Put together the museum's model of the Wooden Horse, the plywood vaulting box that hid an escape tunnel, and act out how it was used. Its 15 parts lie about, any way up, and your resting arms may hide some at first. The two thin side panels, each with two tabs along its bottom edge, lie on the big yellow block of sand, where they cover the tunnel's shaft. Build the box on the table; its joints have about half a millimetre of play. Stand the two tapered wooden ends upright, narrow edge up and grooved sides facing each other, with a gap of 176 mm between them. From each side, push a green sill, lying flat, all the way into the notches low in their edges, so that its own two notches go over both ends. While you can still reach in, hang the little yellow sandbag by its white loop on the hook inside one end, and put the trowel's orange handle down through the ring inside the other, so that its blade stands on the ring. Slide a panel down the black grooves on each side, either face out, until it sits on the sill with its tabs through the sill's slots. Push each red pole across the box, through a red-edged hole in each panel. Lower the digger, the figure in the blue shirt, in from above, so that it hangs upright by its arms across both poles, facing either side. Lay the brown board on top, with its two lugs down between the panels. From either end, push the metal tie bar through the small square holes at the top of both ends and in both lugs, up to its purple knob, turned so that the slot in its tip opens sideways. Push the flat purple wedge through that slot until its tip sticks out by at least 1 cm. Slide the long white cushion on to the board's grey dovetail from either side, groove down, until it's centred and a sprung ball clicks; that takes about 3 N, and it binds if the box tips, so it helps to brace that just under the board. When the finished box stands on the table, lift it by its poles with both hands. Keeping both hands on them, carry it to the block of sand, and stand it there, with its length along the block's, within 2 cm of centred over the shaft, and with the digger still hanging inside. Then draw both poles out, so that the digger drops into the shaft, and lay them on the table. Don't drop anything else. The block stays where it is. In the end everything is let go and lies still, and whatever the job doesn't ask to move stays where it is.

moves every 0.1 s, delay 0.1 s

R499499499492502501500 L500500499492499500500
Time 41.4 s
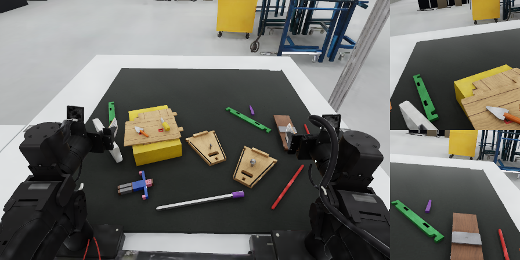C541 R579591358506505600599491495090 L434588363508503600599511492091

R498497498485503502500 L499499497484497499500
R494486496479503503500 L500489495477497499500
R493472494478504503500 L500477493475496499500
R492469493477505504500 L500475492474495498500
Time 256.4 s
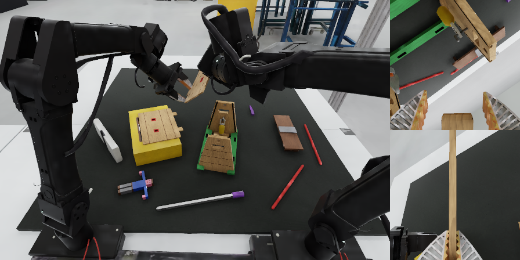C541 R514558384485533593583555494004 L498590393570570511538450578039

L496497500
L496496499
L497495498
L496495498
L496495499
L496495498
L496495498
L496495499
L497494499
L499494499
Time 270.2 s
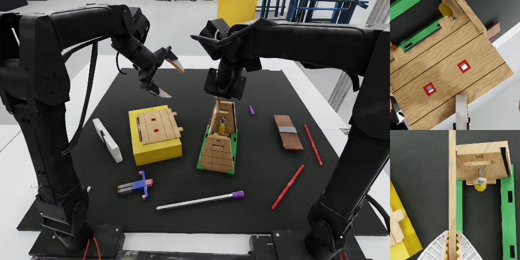C541 R521587384494585553596519480004 L488578392570570510539450577090

R496511502
R496510502
R496510501
R496510501
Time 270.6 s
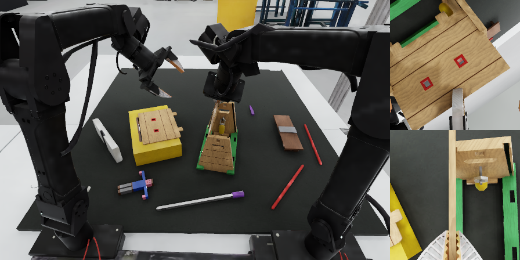C541 R520589384494585553596519480004 L488578392570570510539450577090

R496511501
R497510502
R497510502
R496510501
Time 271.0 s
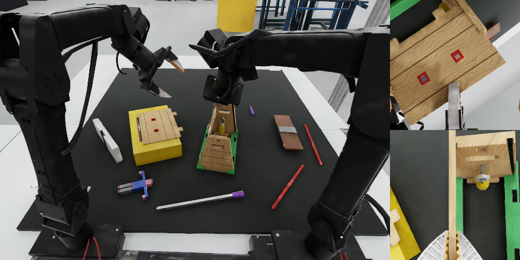C541 R520592384494585553596519480004 L488578392570570510539450577090

R496511501
R497510501
R497510501
R497511501
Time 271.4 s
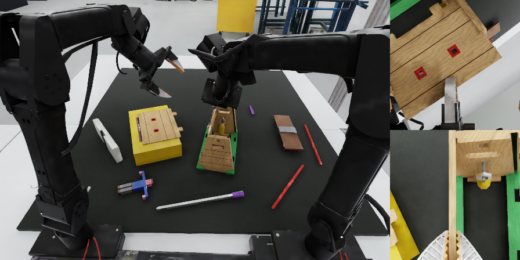C541 R519594384494585553596519480004 L488578392570570510539450577090

R496512501
R496511501
R497510501
R497510501
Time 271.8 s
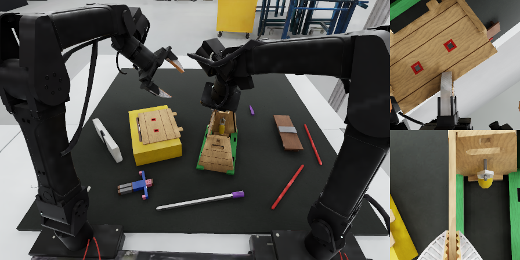C541 R519597385494585553596519480004 L488578392570570510539450577090

R497511501
R497510501
R498510500
R499509499
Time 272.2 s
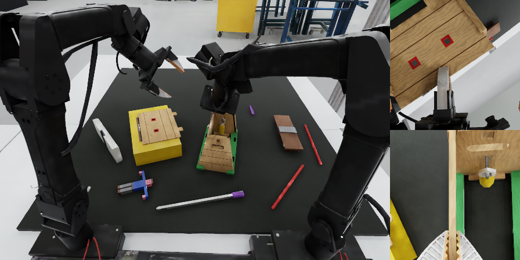C541 R518600385494584553596519480004 L488578392570570510539450577090

R499507499
R499505499
R500504499
R500503499
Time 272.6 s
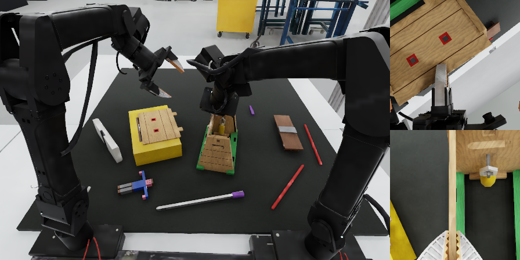C541 R518601385494584554596520480004 L488578392570570510539450577090

R500503499
R500503499
R500502499
hold
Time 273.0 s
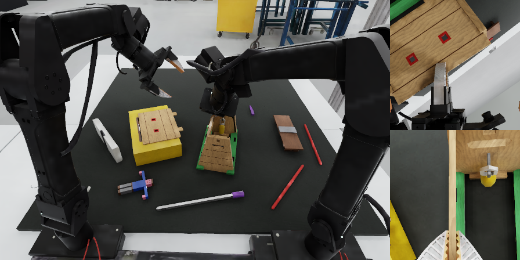C541 R518602385494584554596520480004 L488578392570570510539450577090

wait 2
R499502500
R499504501
R498506501
R497509501
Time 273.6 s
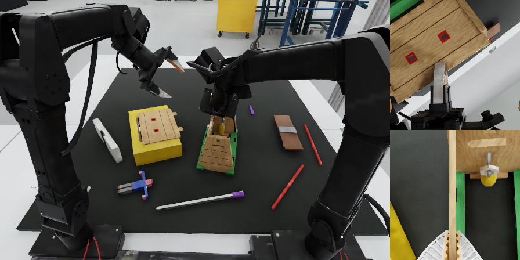C541 R518602385494584554596520480004 L488578392570570510539450577090

R497511501
R497512502
R498509501
R498508501499501500500
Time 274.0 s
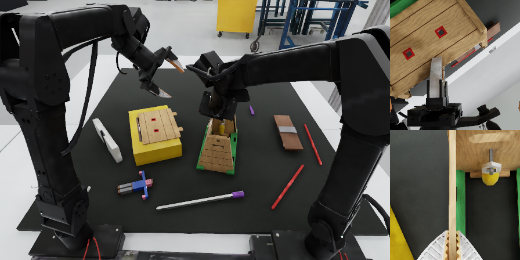C541 R517605385494584554596520480004 L488578392570570510539450577090

R498508501
R498509501
R499508500
R499505500
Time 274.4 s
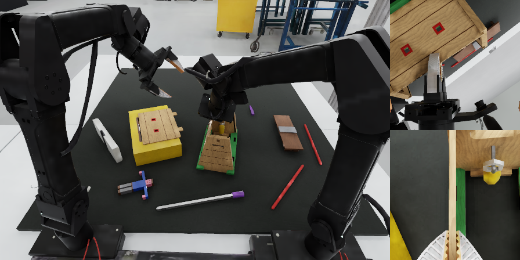C541 R517607385494584553596520480004 L488578392570570510539450577090

R500503500
R500502500
R500502500
R500503500
R500503500
R500502500
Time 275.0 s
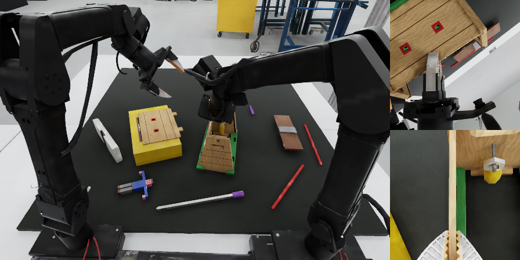C541 R517607385494584553596520480004 L488578392570570510539450577090

hold
hold
R501502499499500500528 L493500490
R501502499499500500528 L487501482
R503497494498500499516 L478501470
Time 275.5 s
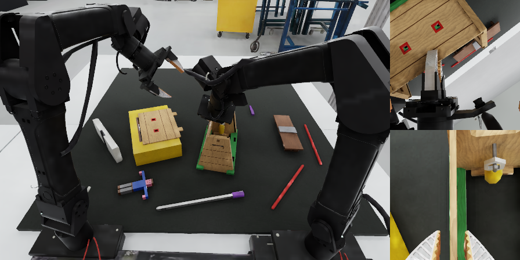C541 R516607385494584554596521479023 L487579392570571510538451578090

R504491489 L472496461501502499500
R505489488498500498500 L477489464504503498500
R506481484498499498500 L478489462504503498500
R507472482 L478494459502503498500
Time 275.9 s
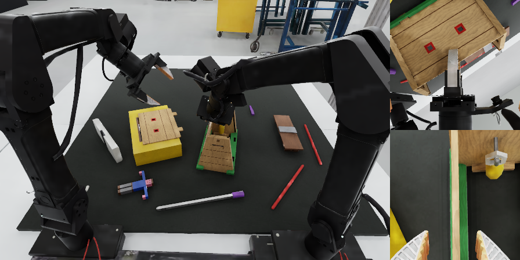C541 R516608384494585552596520479031 L479580384569572511537452579090

R508470485 L483497465500503498500
R507467488 L486495471501503498500
R507468492 L491495476501503497500
R497467495502501500513 L494497479501503498500
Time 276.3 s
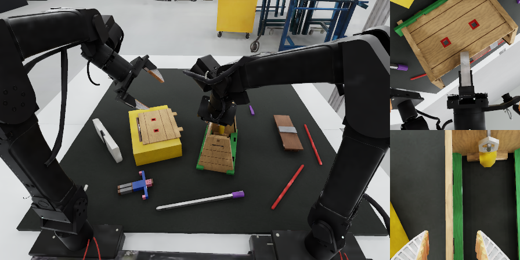C541 R516606380494586550596519479031 L473579377569572512538451579090

R488464497502500500513 L497497483501503498500
R477461500503497500507 L500496486501503497500
R474466501502494498500 L501497487501502497500
R481479503501488496500 L501497487500502497500
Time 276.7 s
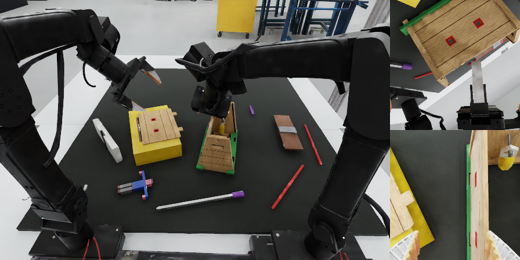C541 R509596380490584553596523482043 L472580376569572511538451579090

R488487505501482494500 L501496488501502498500
R496491506502476493500 L501495492
R495491507503471494500 L500497495
R494490509503469496500 L500500497
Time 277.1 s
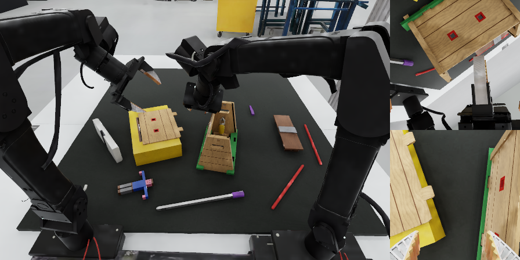C541 R504594380485584553598519496043 L472578373570571511538450577090

R495491510503468497500 L500502498
R495492508503467497500
R494492507503466498500
R493493506503466498500
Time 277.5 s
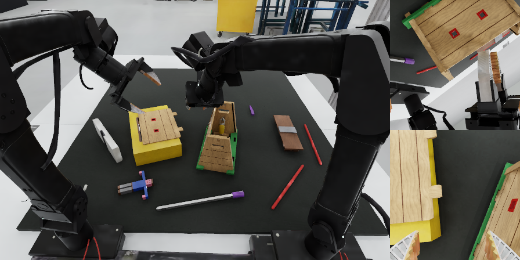C541 R503594383475584549596516522043 L472579372570570510538450578090

R493494506503466498500
R492494506504466498500
R491492507504465499500
R491487509505465500500
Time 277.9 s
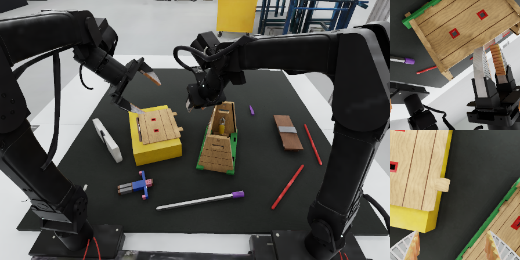C541 R502596384466585540587513548043 L472579372570570510538450578090

R491485509505465500500
R493487505504465499500
R495490502503465498500
R497492500502466498500
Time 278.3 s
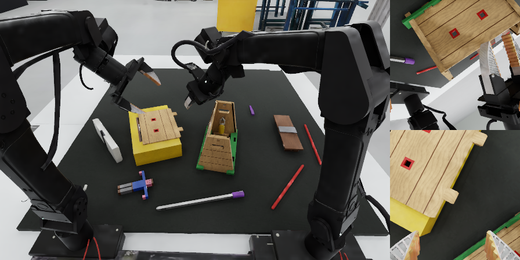C541 R499594388456584532570509571043 L472579372570570510538450578090

R498492499501466498500
R498492498501466499500
R499492497500466499500
R499494496500466499500
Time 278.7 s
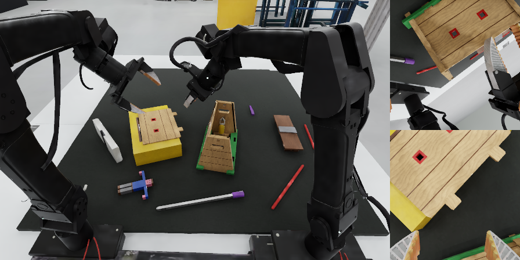C541 R497594390451585522547505588043 L472579372570570510538450578090

R500494497500466499500
R500502497501466499500
R500510497501466500500
R501522496500468500500
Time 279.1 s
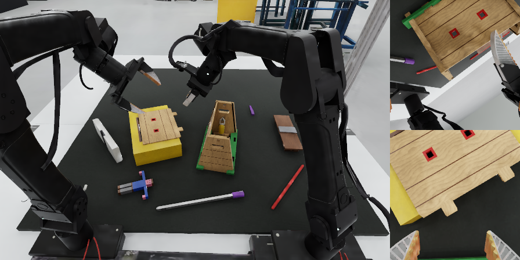C541 R495595394449586511521500598043 L472579372570570510538450578090

R501529497499470500500
R502528496499474501500
R502523497499477502500
R503509495498483503500
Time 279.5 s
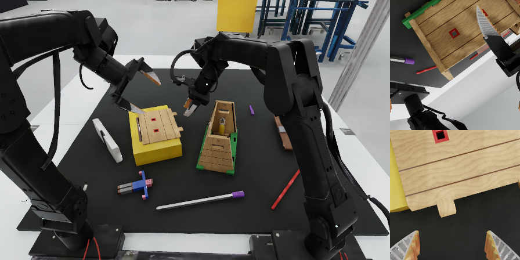C541 R494608395452588499496499600043 L472579372570570510538450578090

R503504497498486504500
R503503496498487503500
R504504496497489503500
R504505495496490503500
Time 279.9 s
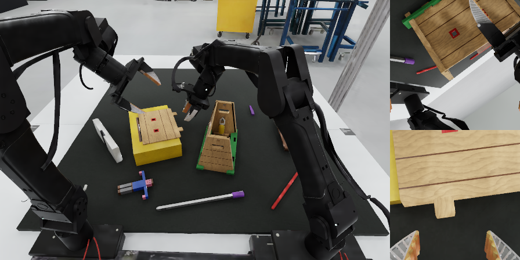C541 R494612396453588495484497599043 L472579372570570510538450578090

R505504494496491503500
R504502495496492503500
R504500496496492503500
R504498496496493503500
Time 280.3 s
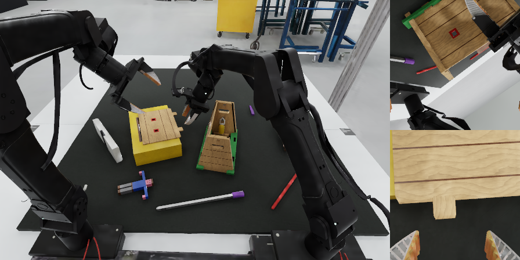C541 R494616396454588492477497597043 L472579372570570510538450578090

R505499495495494503500
R505500494495495503500
R505498494495496503500
R505496494495496504500
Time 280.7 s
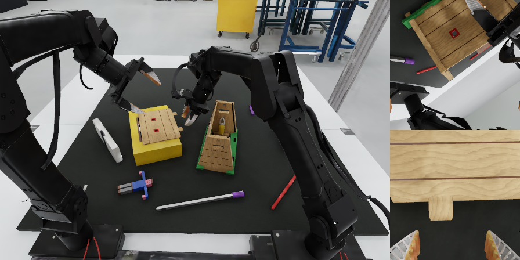C541 R493618397455589491474496596043 L472579372570570510538450578090

R505494494495497504500
R505494494495497504500
R505494494494497504500
R505494494494498504500
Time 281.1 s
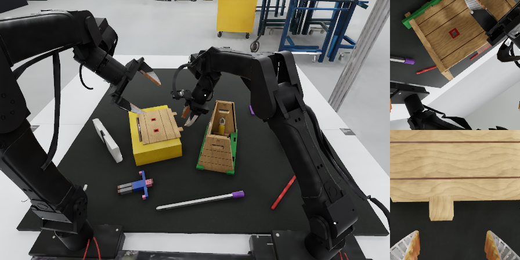C541 R493618397454589491473496596043 L472579372570570510538450578090

R505495495495498503500
R503497494496499501500
R500497494497499501500
R499499496
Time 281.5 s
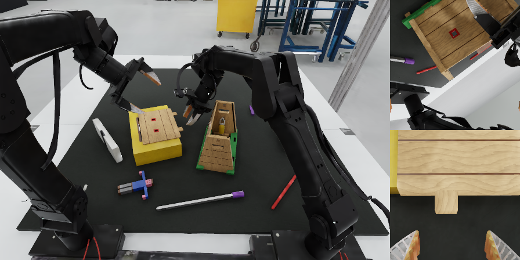C541 R495617396452587487472499596043 L472579372570570510538450578090

R499500498
hold
hold
hold
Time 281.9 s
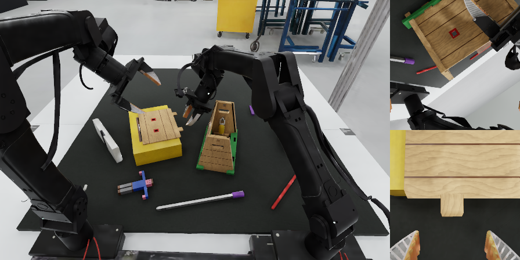C541 R495617395452586485471500596043 L472579372570570510538450578090

R495505500
R490510500502500500500
R489516500
R487519499
R487522496
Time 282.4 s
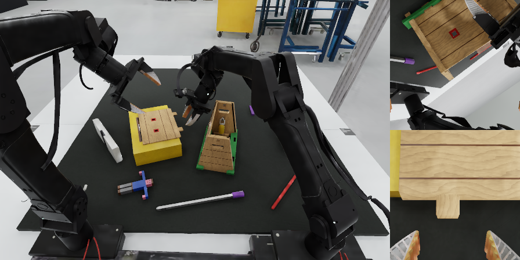C541 R494617396451586486471499596043 L472579372570570510538450578090

R490518497
R492516498
R493516499500502499500
R493517497
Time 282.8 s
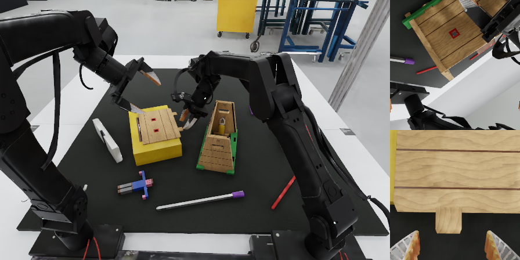C541 R492621395451586486470498595043 L472579372570570511538450578090

R492518496
R493516496
R494515496499502498500
R495515496499502498500
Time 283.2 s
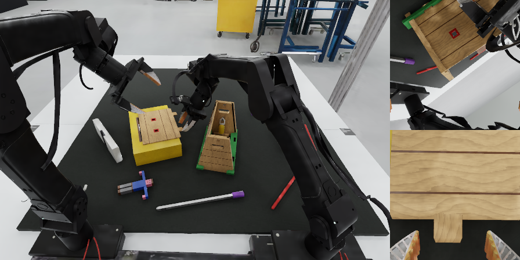C541 R490623394451586486470498595043 L472579372570570511538450578090

R496514496
R497513496
R497512496
R497511497
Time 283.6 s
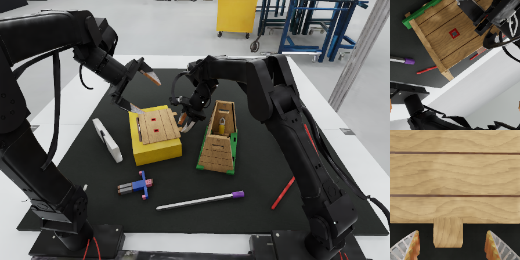C541 R490624394451586486471499596043 L472579372570570511538450578090

R497510497
R497510497
R498509497
R500506499
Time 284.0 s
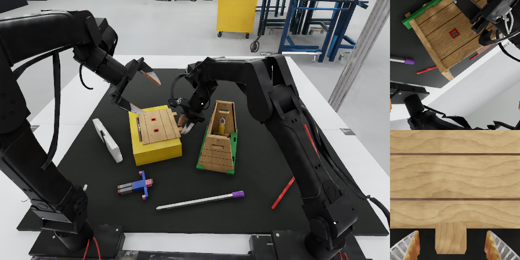C541 R489626393451586485471500596043 L472579372570570511538450578090

R501502502
R502500503
R501499502
R501499501
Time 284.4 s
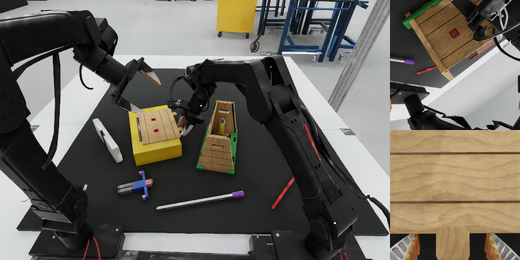C541 R489627393452587486472500596043 L472579372570570511538450578090

hold
hold
R501499500500500500460
R501499500500500500460
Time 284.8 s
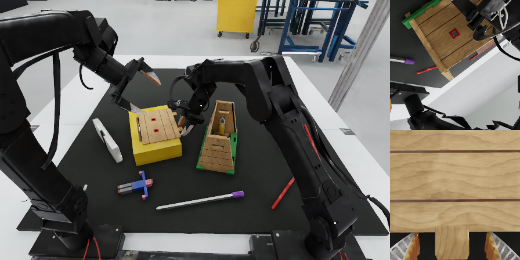C541 R489627393452587486472500596033 L472579372570570511538450578090

R500499500500500500477
R500499500500500500481
R500499500500500500481
R500499500500500500481
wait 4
R502490497498500499490 L500499501500500500460
